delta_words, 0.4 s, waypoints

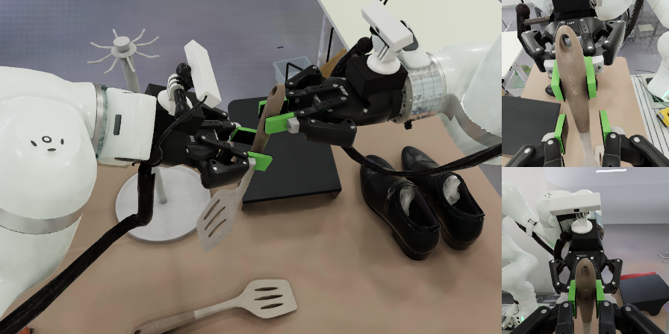R 26 409 428, -95 -2 -30, -30 0 95, 24. L 6 462 421, 84 48 27, 30 0 -95, 42. Camera 857, 0 76 64, 100 0 0

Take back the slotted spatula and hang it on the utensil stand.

R right 1 tipaway 0 close 24 L right 1 up 1 away 1 tipright 1 close 42
